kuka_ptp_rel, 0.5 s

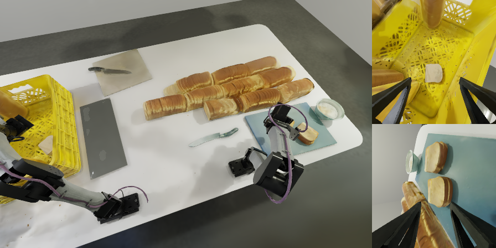R joints -44 54 27 -20 33 99, 119 -592 134, 3 -79 -62, -38 56 -73, 52. L joints 37 117 117 -53 1 0, 424 671 237, 48 36 -80, 60 -80 1, 89. Camera -59 27 872, 42 -14 -90, -30 -95 1

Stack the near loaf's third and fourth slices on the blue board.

END
